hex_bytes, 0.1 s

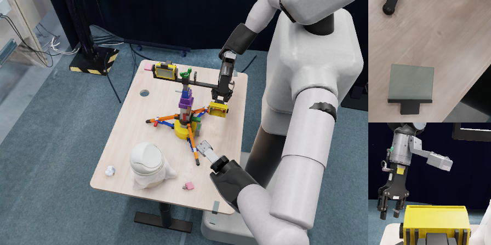R 147 904 778, -24 2 -97, -97 -3 24, 22. L 186 1030 478, 22 94 27, 76 -34 56, 41. Camera 1121, 0 80 60, 100 0 0

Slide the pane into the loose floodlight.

800800800800800800DB87D47E081F8857BD82968E
